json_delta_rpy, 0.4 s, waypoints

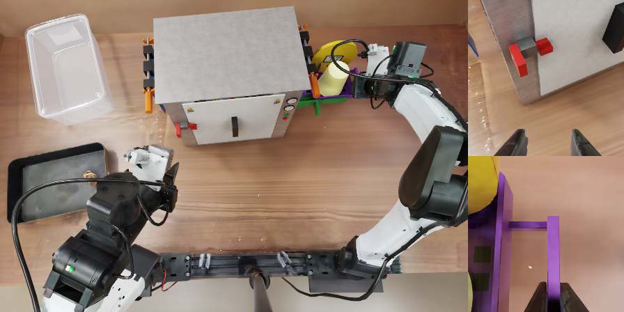R 497 -335 90, 61 4 -79, 8 -100 0, 6. L 216 169 231, 76 -28 -58, -35 -94 -1, 26. Camera 64 30 783, 30 0 -96, -2 -100 -1

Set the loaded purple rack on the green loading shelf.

{"right": {"position": {"x": 0.0, "y": 1.4, "z": -2.9}, "rotation": {"roll": 0.2, "pitch": 0.5, "yaw": 0.3}, "grip": 0.20}, "left": {"position": {"x": 0.1, "y": -0.1, "z": -0.2}, "rotation": {"roll": 0.0, "pitch": -0.1, "yaw": -0.9}}}
